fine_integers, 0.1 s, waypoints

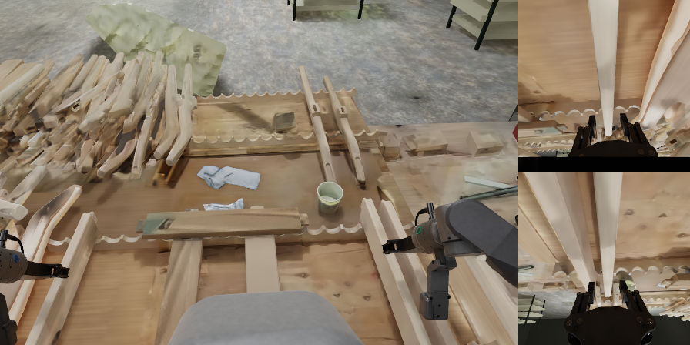R 429 -310 146, 51 -1 -86, -1 100 -1, 41. L 405 448 133, 48 0 -88, -1 100 0, 41. Camera -45 20 790, 76 -3 -65, -4 -100 0
42872,-31003,14609,-122,26106,-147,4060,40477,44767,13299,-140,26376,-13,4064

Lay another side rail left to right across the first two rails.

42362,-30764,13508,-294,26251,-49,4012,40477,44758,13295,-137,26369,-63,3999
